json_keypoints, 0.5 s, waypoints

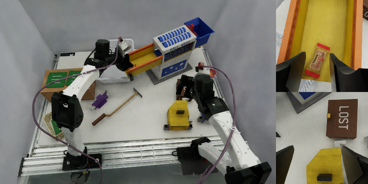R 285 -262 216, 84 0 -54, -12 -97 -20, 84. L 472 21 231, 42 -82 -38, -89 -45 -1, 42. Camera -141 10 932, 51 -3 -86, -7 -100 -1
{"right": {"points": [184.0, -262.1, 280.2, 291.7, -211.4, 226.1, 278.9, -312.1, 205.4]}, "left": {"points": [421.6, 119.9, 276.6, 444.7, 7.2, 230.4, 500.2, 35.6, 231.1]}}

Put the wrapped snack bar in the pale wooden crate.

{"right": {"points": [184.1, -262.2, 280.4, 291.8, -211.5, 226.4, 278.9, -312.2, 205.7]}, "left": {"points": [421.8, 122.9, 250.5, 444.8, 9.9, 205.1, 500.2, 38.4, 204.8]}}
